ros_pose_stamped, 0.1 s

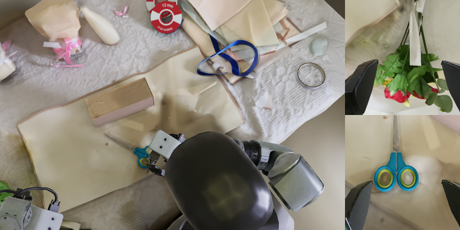R 239 16 48, 62 39 -69, 53 -85 0, 75. L 246 366 91, 20 23 -95, -74 68 1, 71. Camera -2 105 961, 32 -18 -93, -49 -87 0
right_pose: {position: {x: 0.2391, y: 0.0164, z: 0.0484}, orientation: {x: -0.883, y: -0.252, z: -0.381, w: 0.110}}
right_gripper: {position: 0.0752}
left_pose: {position: {x: 0.2457, y: 0.3655, z: 0.0909}, orientation: {x: -0.397, y: 0.905, z: 0.066, w: 0.138}}
left_gripper: {position: 0.0713}

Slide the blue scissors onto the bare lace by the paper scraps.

right_pose: {position: {x: 0.2388, y: 0.0276, z: 0.0525}, orientation: {x: -0.877, y: -0.263, z: -0.385, w: 0.118}}
right_gripper: {position: 0.0766}
left_pose: {position: {x: 0.2457, y: 0.3656, z: 0.0908}, orientation: {x: -0.397, y: 0.905, z: 0.066, w: 0.137}}
left_gripper: {position: 0.0716}
